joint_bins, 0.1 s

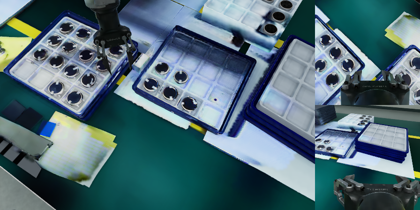R joints -121 72 72 135 19 -32 -37, 297 -350 165, 78 19 -60, 26 -97 3, 102. L joints 148 53 -77 -77 -33 -18 61, 460 174 92, -25 -27 -93, -75 67 1, 53. Camera 198 -114 650, 37 23 -90, 54 -84 0

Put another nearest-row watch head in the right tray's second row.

128 128 128 128 128 128 128 255 123 113 133 117 135 123 128 131
